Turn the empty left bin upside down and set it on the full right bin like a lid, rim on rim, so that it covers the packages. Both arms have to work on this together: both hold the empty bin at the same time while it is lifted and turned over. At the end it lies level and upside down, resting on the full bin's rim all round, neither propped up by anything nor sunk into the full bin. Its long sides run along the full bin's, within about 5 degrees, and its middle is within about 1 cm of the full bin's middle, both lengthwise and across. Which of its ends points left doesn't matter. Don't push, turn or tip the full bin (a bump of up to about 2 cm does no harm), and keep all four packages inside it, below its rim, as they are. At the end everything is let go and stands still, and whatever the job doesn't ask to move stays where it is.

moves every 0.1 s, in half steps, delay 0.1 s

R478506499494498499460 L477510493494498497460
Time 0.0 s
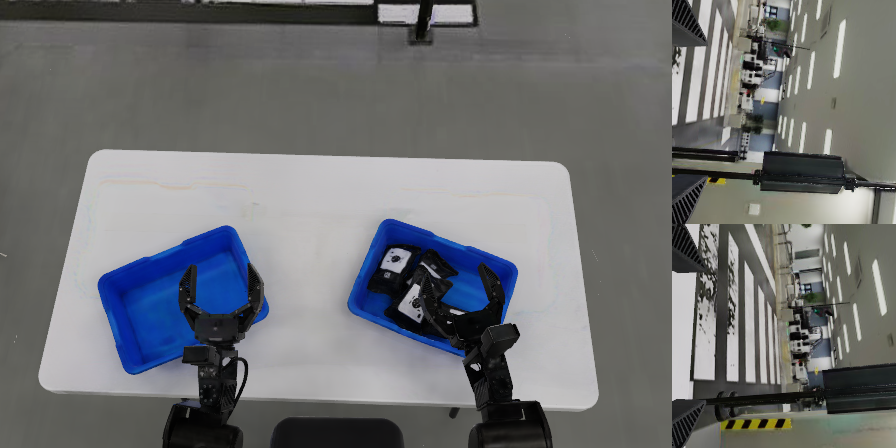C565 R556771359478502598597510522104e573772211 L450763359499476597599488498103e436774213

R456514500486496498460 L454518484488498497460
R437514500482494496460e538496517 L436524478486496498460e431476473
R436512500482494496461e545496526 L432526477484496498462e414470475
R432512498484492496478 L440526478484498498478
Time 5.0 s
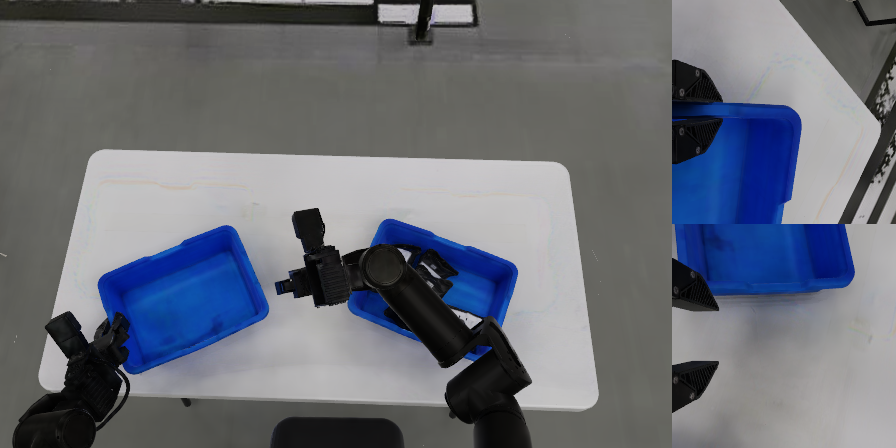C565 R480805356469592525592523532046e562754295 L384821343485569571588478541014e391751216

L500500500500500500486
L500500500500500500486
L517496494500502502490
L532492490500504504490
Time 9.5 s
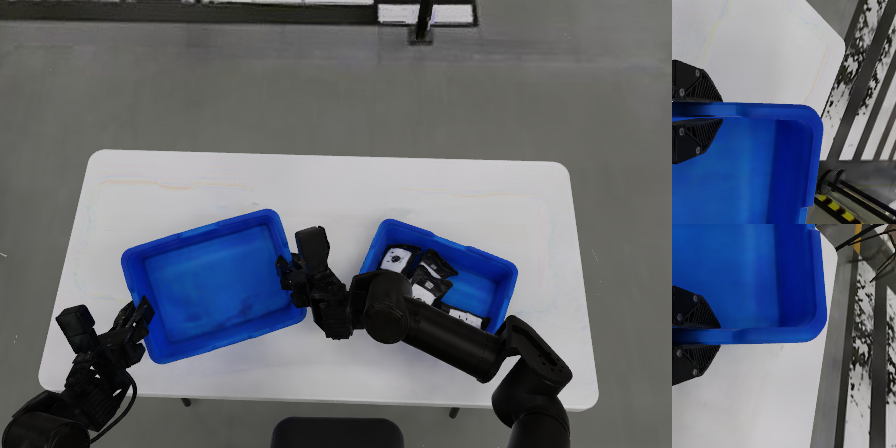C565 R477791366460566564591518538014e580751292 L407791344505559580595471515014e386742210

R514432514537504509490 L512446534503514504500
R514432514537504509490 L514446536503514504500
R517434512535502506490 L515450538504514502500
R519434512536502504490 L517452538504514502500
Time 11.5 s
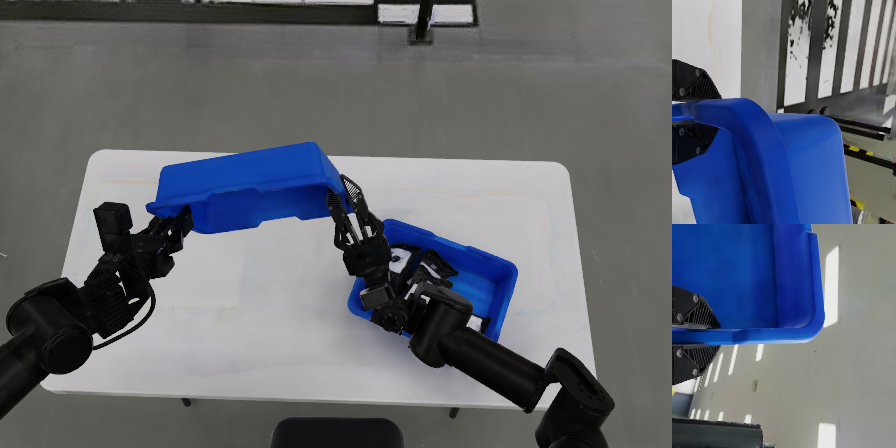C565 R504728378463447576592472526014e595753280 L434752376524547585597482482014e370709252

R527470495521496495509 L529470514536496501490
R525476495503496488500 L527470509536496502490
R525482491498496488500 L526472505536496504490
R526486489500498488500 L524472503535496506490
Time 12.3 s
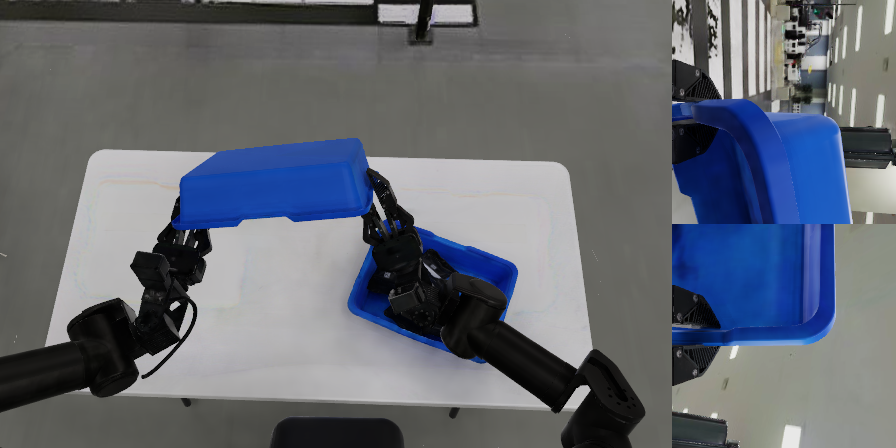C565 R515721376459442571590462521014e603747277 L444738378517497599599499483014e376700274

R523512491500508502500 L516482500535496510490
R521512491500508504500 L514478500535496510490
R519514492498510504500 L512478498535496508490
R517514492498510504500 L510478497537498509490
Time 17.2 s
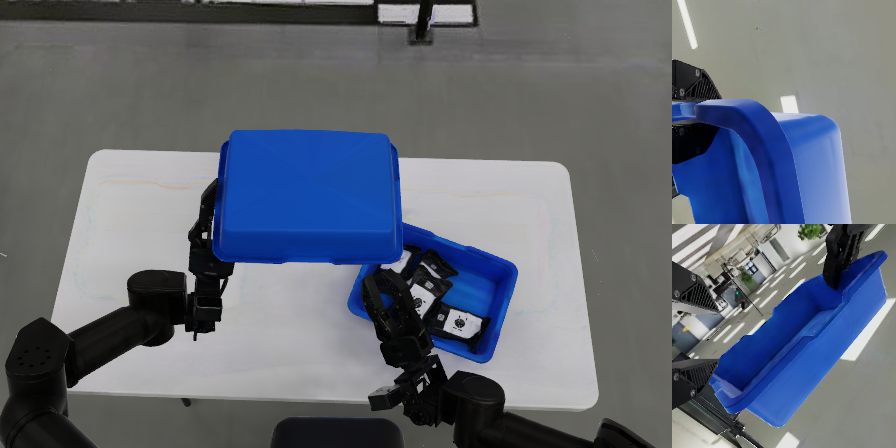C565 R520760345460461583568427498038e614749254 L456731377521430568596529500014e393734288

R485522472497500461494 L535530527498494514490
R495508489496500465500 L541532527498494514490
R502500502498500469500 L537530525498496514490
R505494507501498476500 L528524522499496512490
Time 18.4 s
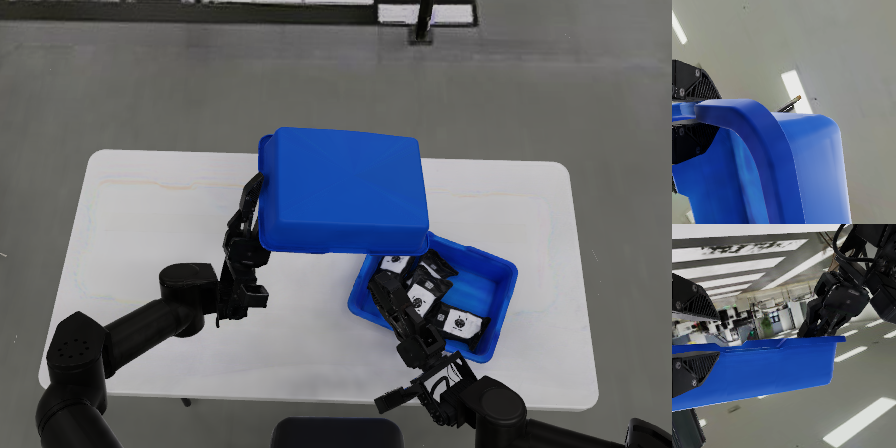C565 R521764346447486584529404502029e622737253 L472742386530434569589546506014e404742293

R505494509501500494500 L503510508
R503494504 L499508506
R502494502 L495506505e498516486
L493506505e496516485
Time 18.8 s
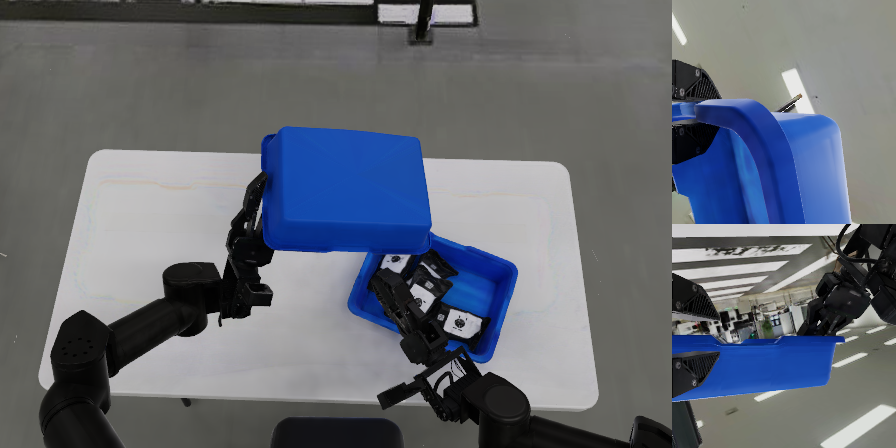C565 R522763347447488584525403502029e623736253 L473742387530435569588547506014e405742293

L489506505
L492506503
L492506503
L494506503
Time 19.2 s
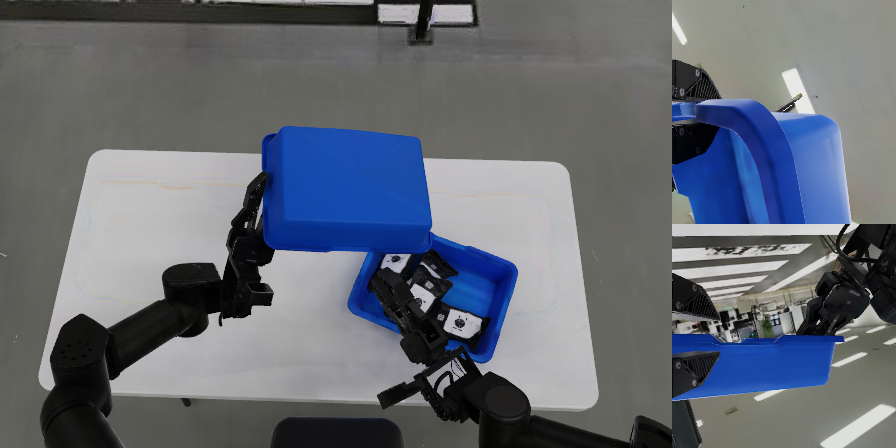C565 R522763347447488584525403502029e623736253 L473742387530435570588547506014e405744292

L496502503
L498502502
hold
hold
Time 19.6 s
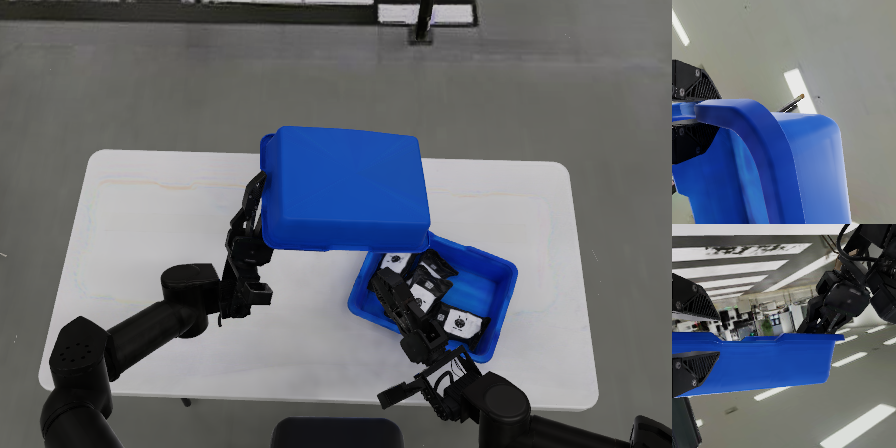C565 R522763347447487584525403502029e623736253 L473743388529435570588547506014e404744292

hold
hold
R498502518502498500500
R498504532
R499504536502498502500
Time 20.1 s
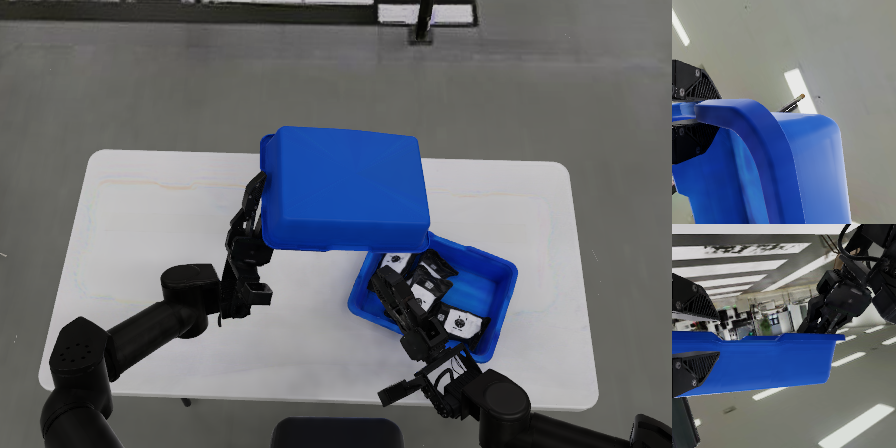C565 R522763349446487583525403501029e622736254 L473743388529435570588547506014e404744292

R499502522
R499500520
R496500518
R498500518
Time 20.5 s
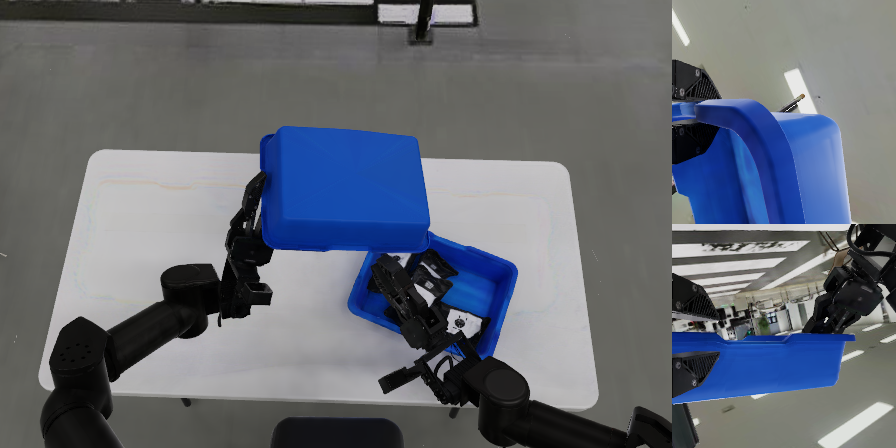C565 R522763354446486583526403501029e621737256 L472743388529435570588547507014e404744292

R498502516
R498500514
R497500512
R496500514
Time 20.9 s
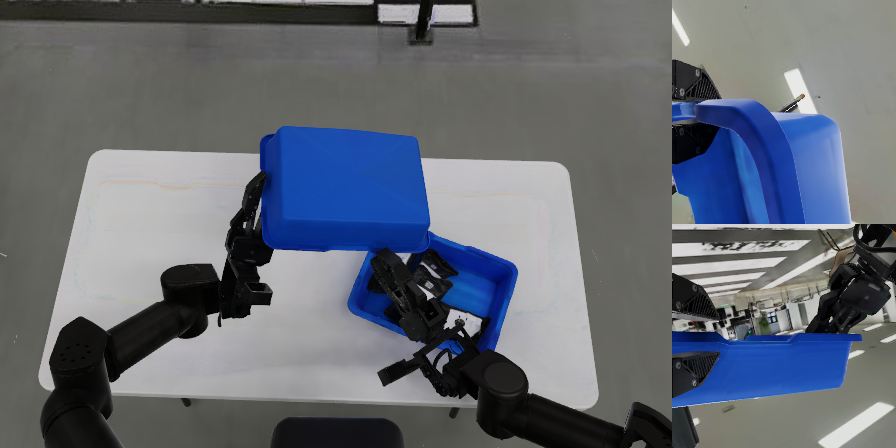C565 R522763357446486583526403501029e620738257 L472743388529435570588547507014e404744292

R497502508502498500472
R500500504502498500472
R500502500500500500480
R500502500498500500491
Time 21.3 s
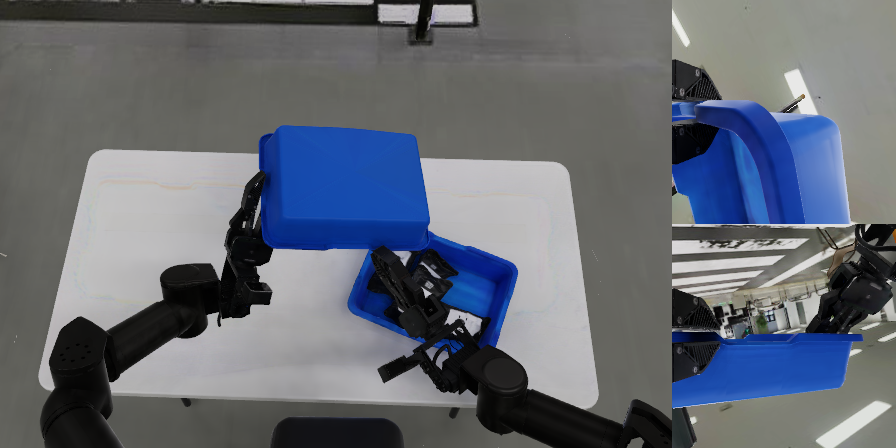C565 R522763358445485582526403500010e620739258 L472743388529435570588547507014e404744292

R500502500498500500491
R500502500500500502490
hold
hold
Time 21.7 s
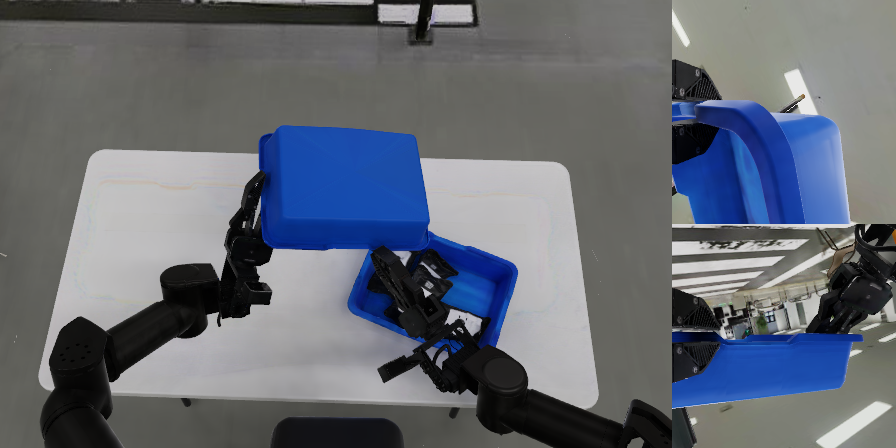C565 R522763358445485582526403500010e620739258 L472743388529435570588547507014e404744292

hold
hold
L500500498500500500536
L500500498500500500536
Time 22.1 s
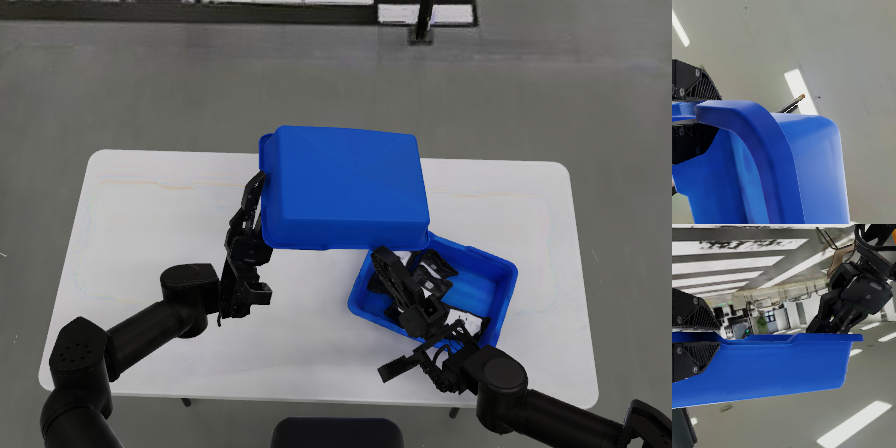C565 R522764359445485582526403500010e620739258 L472743388529435570588547507016e404744292

L498500502500500502530
R496496500 L496502503500500502513
R498496500 L496502501
R498496500
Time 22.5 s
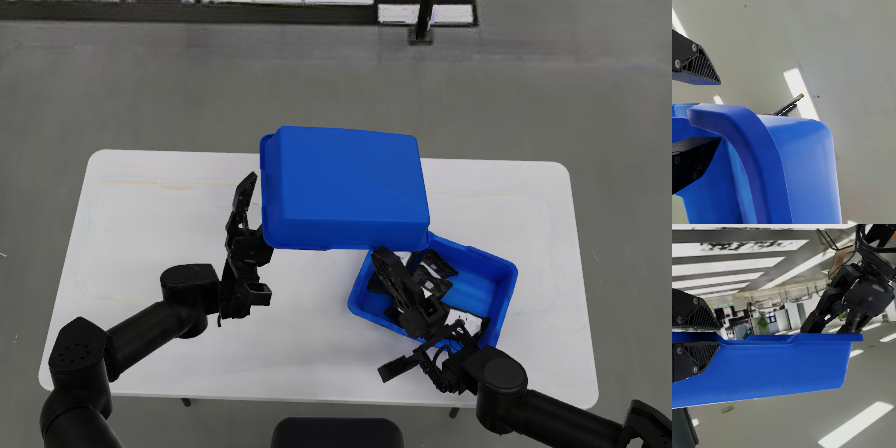C565 R522764359445486582526404501010e620739258 L473743387530435570588547506048e404744291

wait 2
L491520495494498499500
L481540488488496499500
L470558480480494499500
L465562475476494499500
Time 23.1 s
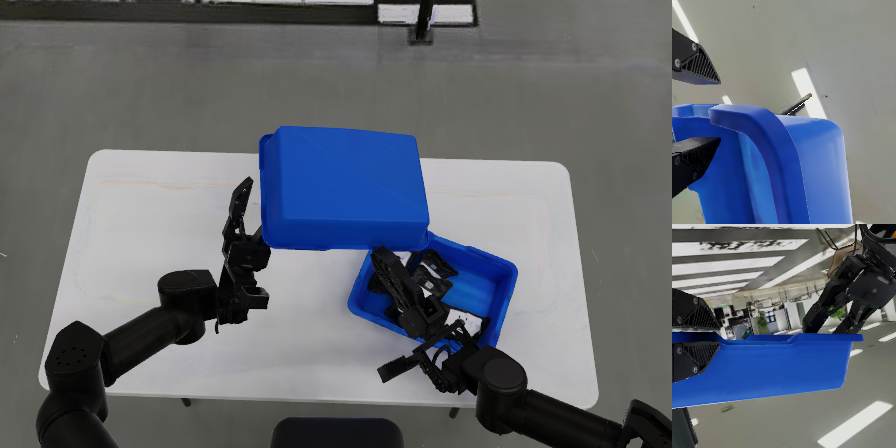C565 R522764358445485582526404501010e620739258 L470747386528439574588547505049e402745289

L471552476480496498500
R529504492 L469548476478496497500
R559508483 L461550477474494497500
R558512487 L464540479478494499500
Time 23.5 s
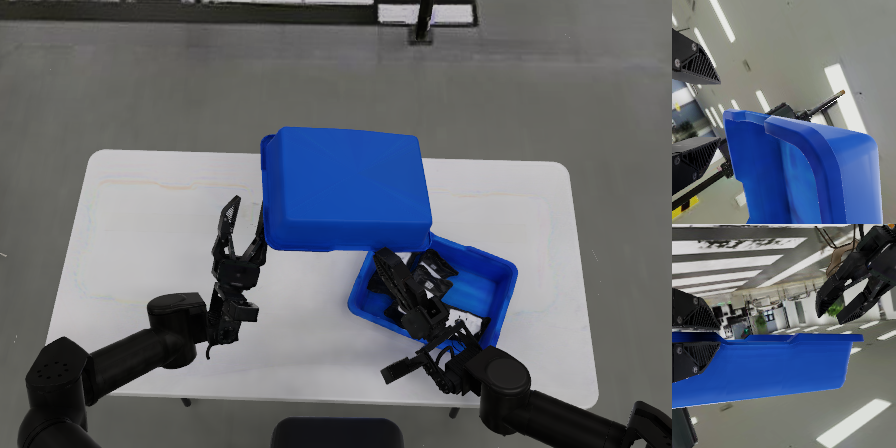C565 R525763357445485582527404500010e621737257 L462758382524451584589546502049e395744283

R551520478497506496490 L472530480480496498500
R553524466497510494490 L468524482478496497500
R549528466497510494490 L470522484480496498500
R541534461495514493490 L472514484482496498500
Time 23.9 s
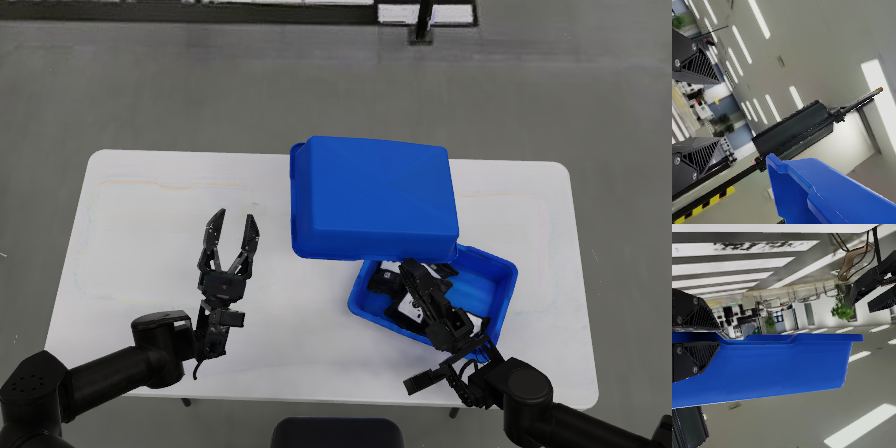C565 R536767353448487585523403500010e625730251 L455763379520464591589545499049e388740277

R540536455493518491490 L469510486482496498500
R534534456493516491490 L469508488484496498500
R532538456493516491490 L483504492490498499500
R532542452493518491490 L493500495494500499500
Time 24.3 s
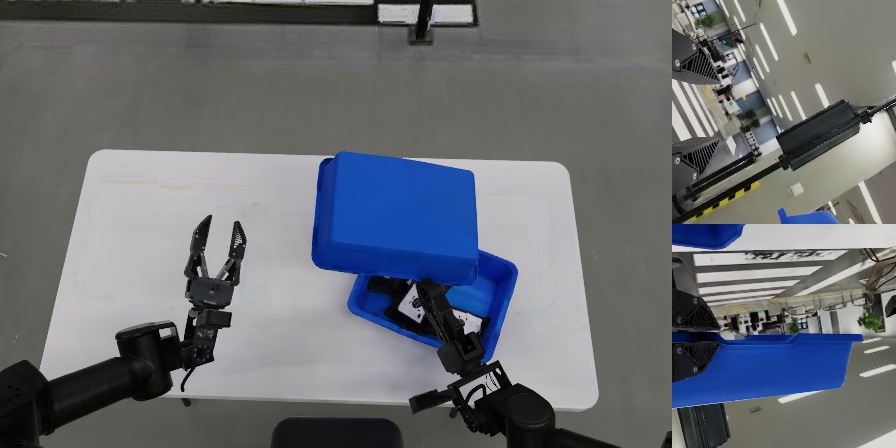C565 R544772345458493591517402500010e627728247 L449766377517474595590544496049e383736273

R528542455493516493490 L494498497494500499500
R524544455493516493490 L496498498
R526550453495518489490
R517548458493516491490
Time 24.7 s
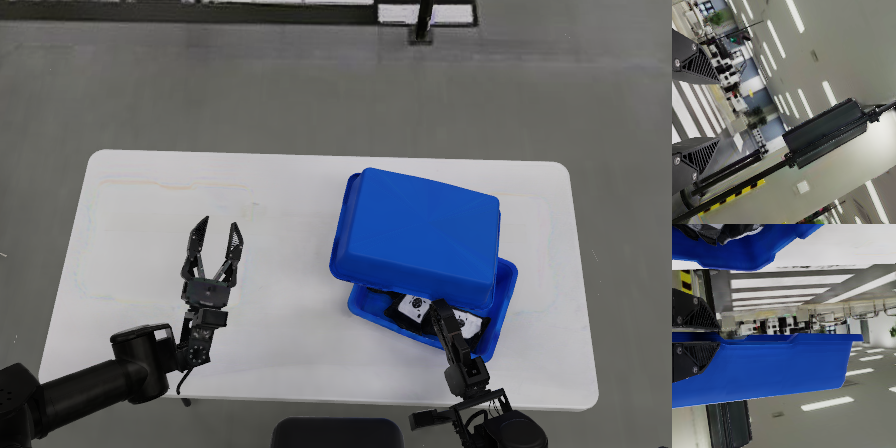C565 R551780337470498595511401501010e626729244 L448765376516477596590544495049e382734272

R515554460493516493490
R515552464495516493490
R512556465493516493490
R509534479495510495491e486528482
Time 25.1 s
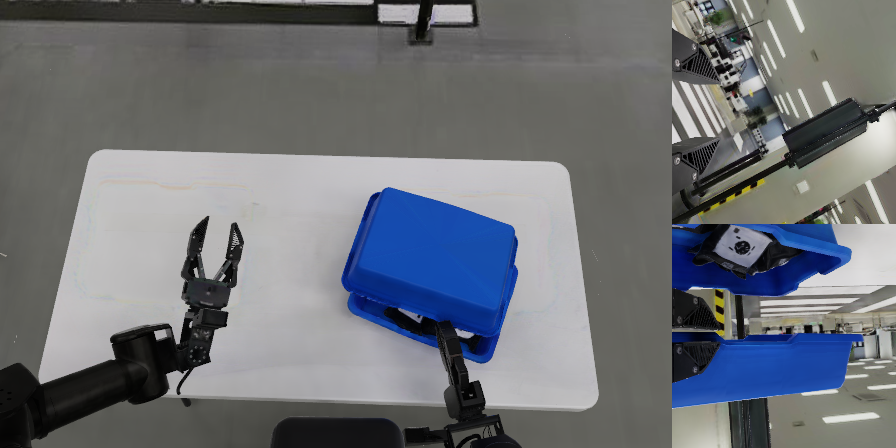C565 R554790330482503598505400504010e624736242 L448765376516477596590544495049e382734271

R502528486e490520485
R505528489500502498490
R503532488
R503526490498502498490
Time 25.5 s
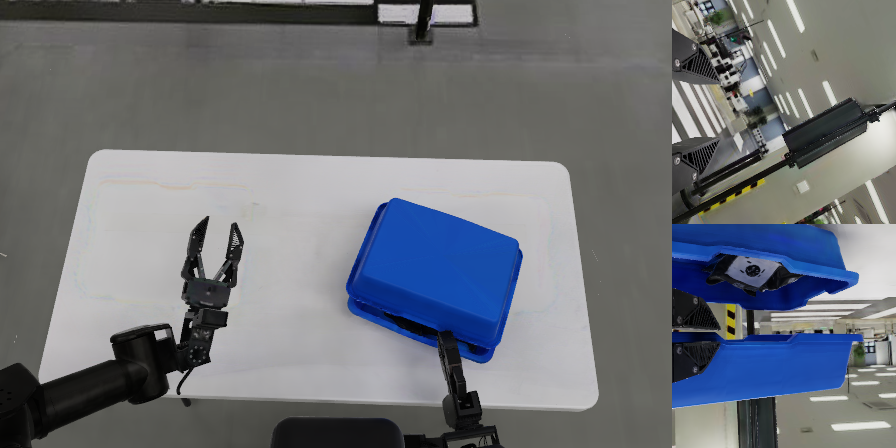C565 R555795328485504599503400505010e622741240 L448765376516477596590544495049e382734271

R501522492
R501520492
R501518492
R501518490498502500490
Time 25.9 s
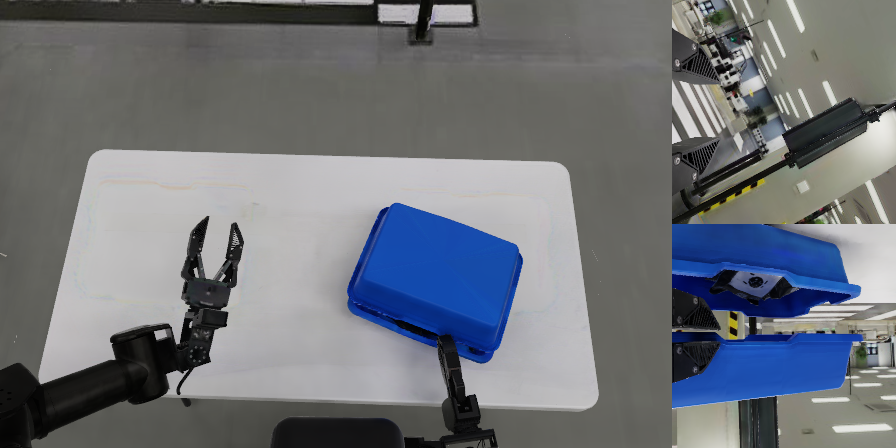C565 R556799327486505599503400505010e620743239 L448765376516477596590544495049e382734271

R501518492
R501514494
R500508496
R500504496
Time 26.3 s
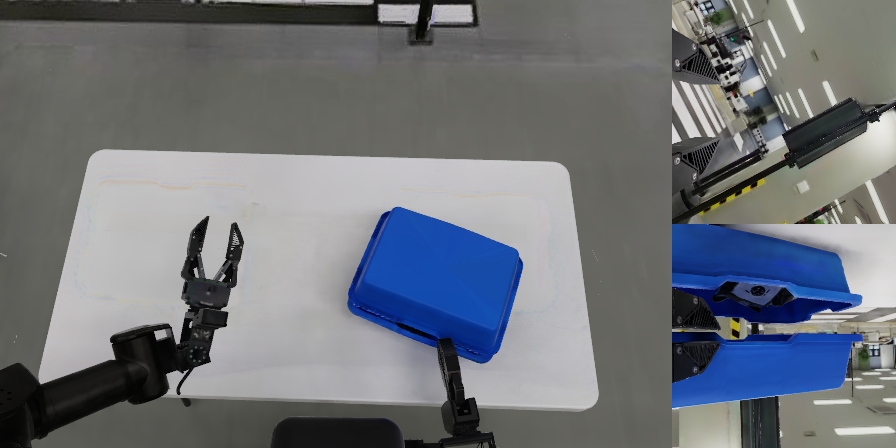C565 R556801326487505599502400506010e620744239 L448765376516477596590544495049e382734271

R500502496
R500502498
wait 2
R500512500
R500520500
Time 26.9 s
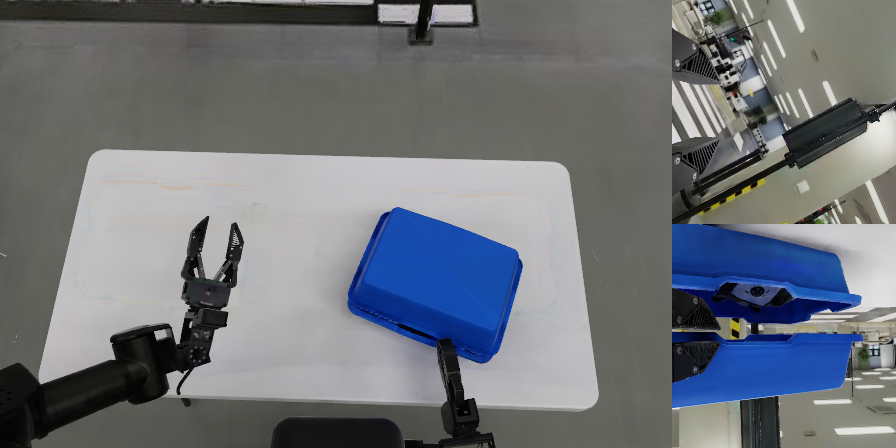C565 R556802325487505599503400506010e619744239 L448765376516477596590544495049e382734271

R500520500502502500490
R500516500
R500512502
R500510502
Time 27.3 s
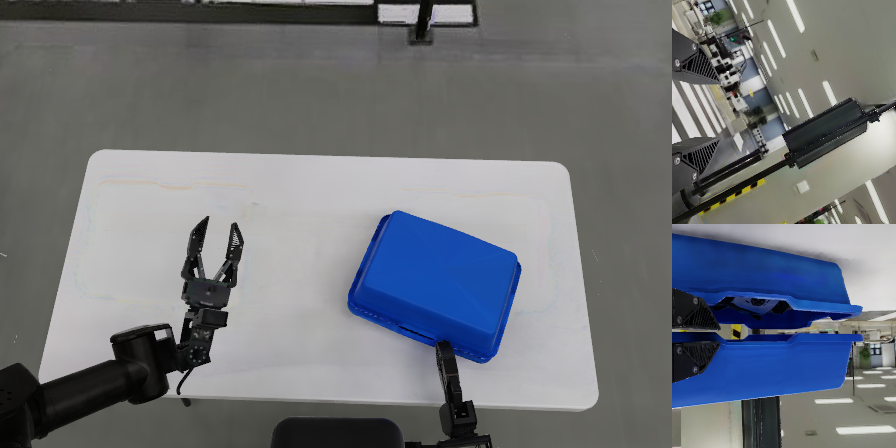C565 R556806325487505599503400505010e618747238 L448765376516477596590544495049e382734271

R500510502
R500508502
R500506502
R500504502
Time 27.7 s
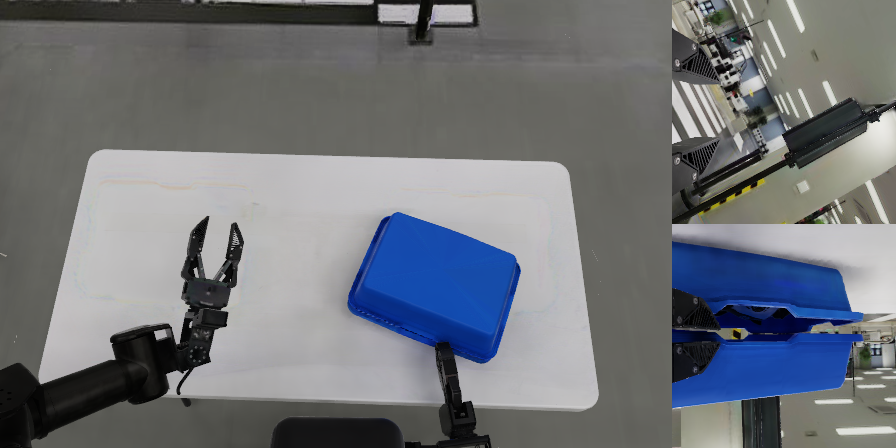C565 R556808325487505599503400505010e617748238 L448765376516477596590544495049e382734271

hold
hold
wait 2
R500500502498500500514
R500498504498500498511
